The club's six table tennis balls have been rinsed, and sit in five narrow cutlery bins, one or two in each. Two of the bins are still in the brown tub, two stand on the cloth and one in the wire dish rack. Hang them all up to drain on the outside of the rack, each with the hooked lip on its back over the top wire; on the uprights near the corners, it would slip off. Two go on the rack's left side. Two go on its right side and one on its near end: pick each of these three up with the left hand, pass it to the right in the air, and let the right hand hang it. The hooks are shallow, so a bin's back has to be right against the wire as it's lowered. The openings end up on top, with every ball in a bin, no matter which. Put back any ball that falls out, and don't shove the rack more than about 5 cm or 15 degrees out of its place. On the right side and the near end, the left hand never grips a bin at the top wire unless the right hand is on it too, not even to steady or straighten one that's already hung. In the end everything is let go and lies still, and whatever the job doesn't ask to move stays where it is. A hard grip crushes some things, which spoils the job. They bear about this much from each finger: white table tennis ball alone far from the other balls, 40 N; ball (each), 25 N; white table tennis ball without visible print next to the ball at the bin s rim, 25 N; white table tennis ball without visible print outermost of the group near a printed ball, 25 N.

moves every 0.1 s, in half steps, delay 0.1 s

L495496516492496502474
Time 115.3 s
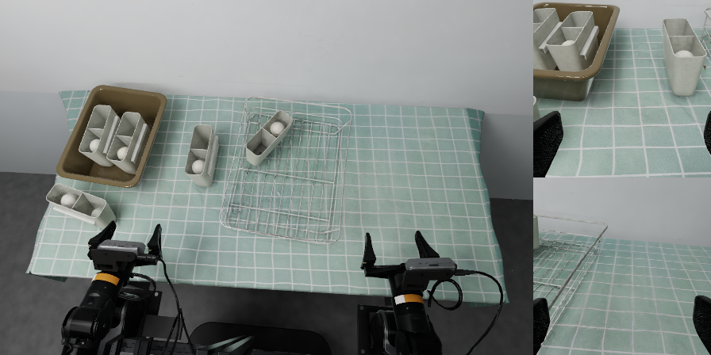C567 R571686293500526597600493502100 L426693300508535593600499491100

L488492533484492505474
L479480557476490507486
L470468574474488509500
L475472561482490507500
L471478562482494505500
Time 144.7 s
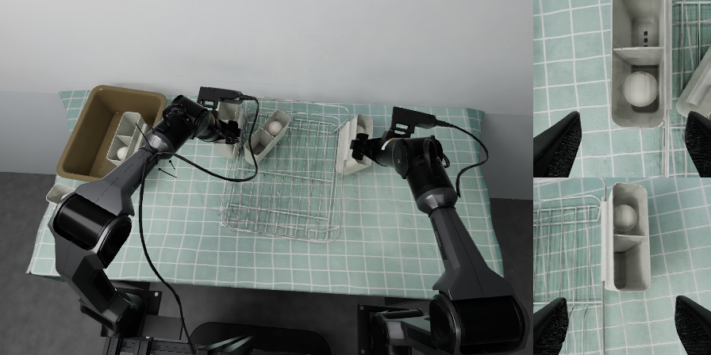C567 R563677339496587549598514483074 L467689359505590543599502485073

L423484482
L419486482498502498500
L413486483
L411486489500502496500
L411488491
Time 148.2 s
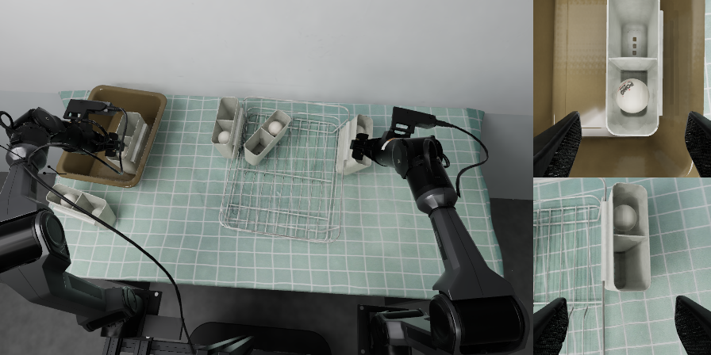C567 R563677339496587549598514483074 L402691351512591539598494483073

hold
hold
R492498494500494500500 L504530504502500500500
R481494491500488498500 L508558508504500500500
R479494489500486498500 L511570509504500502500
R465494480498478496500 L507566512
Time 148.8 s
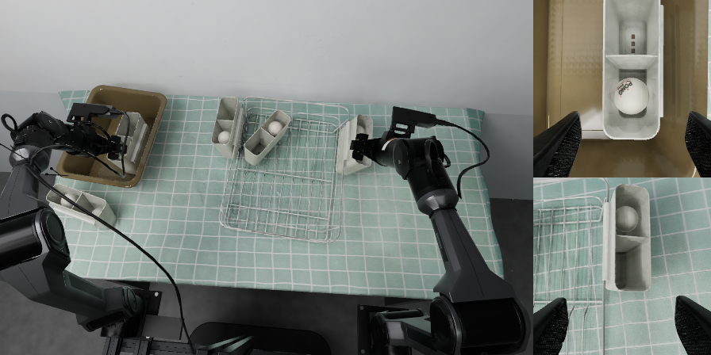C567 R562676339495587549598513486074 L402696351513591540598493483073

R453492475500470496500 L507556512
R438490465500462494500 L507542510
R432492460500458492500 L506534508
R427494454498454492500 L506524506
R427494450498452492500 L506518504
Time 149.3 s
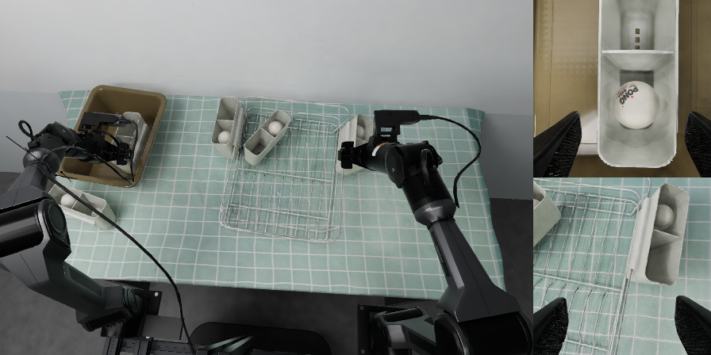C567 R552672335487586549599510508074 L402705353512591540598494484073

R427494448500452492500 L506512502502502502463
R427494446500450492500 L506508502502502502463
R429494444502450492500 L506506500502502502477
R431494444502450492500 L506506500500500502485
R433492442504450492500 L506506500500500502485
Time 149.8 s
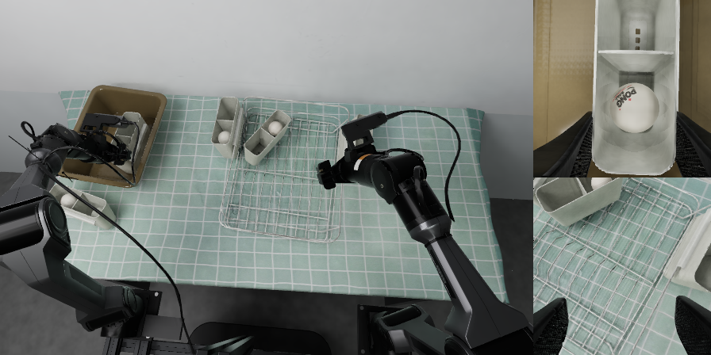C567 R537668325475586545591505541074 L403706353512590541598494483051

R437492439504450494500 L504506500500500500485
R438490437504450494500 L502498498
R438492435504450494500 L502488496
R442492433506450494500 L500466496
R444490433506450494500 L500446496
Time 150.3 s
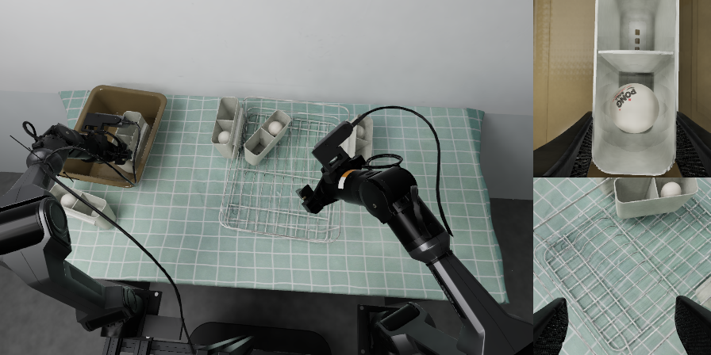C567 R524664314463584539572499570074 L403706354512590542598495483051

R455492438504458494500 L498418496502502498490
R465496446502464494500 L496398498508504496490
R471496451502468496500 L494390498512506493490
R480496465502476498500 L492414496510504493490
R482498467502478498500 L500414494512508491490
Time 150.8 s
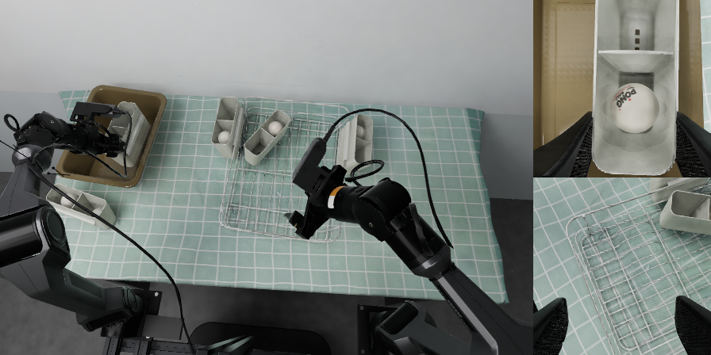C567 R517661304457585531550494586074 L403693353516589542598492480051

R482500463500478498500 L508408492514512491490
R482502459500474498500 L512394491517514489490
R486504467500480498500 L510414491516510491490
R488506467500482496500 L519416487516512493490
R490508464498482496500 L529414482516516493490
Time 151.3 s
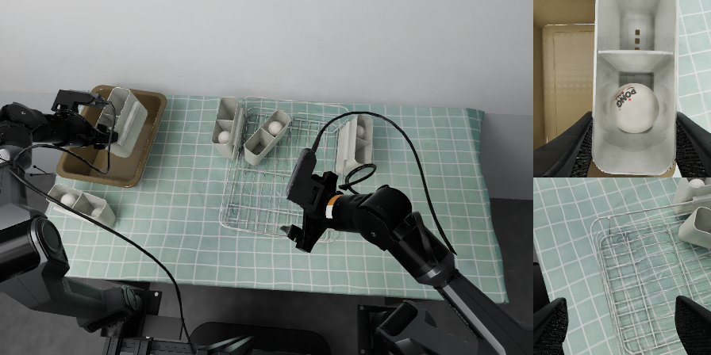C567 R513660298453584527538492592074 L405679352525585547595487473051

R490512460498478496500 L537404480518518493490
R494512470498484496500 L529420482514514493490
R494514470498484496500 L539432476514516495490
R494516468498484496500 L550438469514518497490
R494516468498484496500 L556440467516520499490
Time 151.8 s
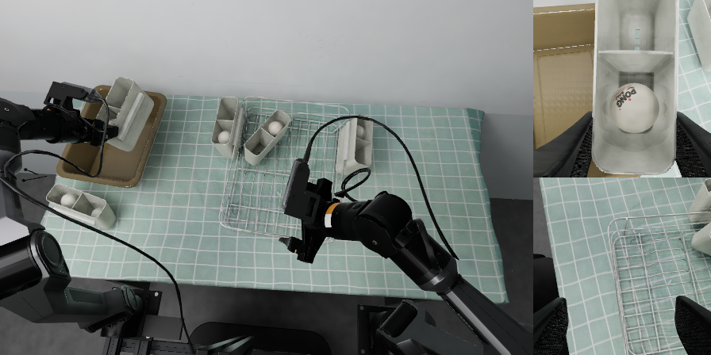C567 R512659293451584522527491596074 L411667349533580551592486463051

R494516468496484496500 L568452458514524501490
R496516468496484496500 L577462452512528503490
R496516470496486496500 L575470452510528503490
R499516474498486496500 L577474450508528506490
R499516476498488496500 L577480446508528508490
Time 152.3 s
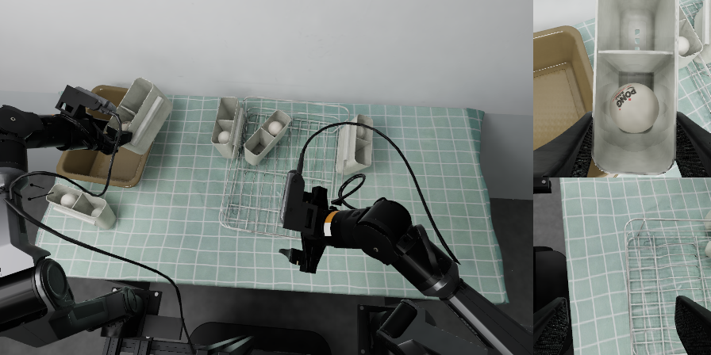C567 R511660288450585518518490598074 L424660342539576551585491448051

R499516478498490496500 L579484442508528508490
R499516478496490496500 L575488440507530510490
R499516478496490496500 L571492440507530512490
R499516478496490496500 L569494440507530512490
R499514482496492496500 L567496438507530514490
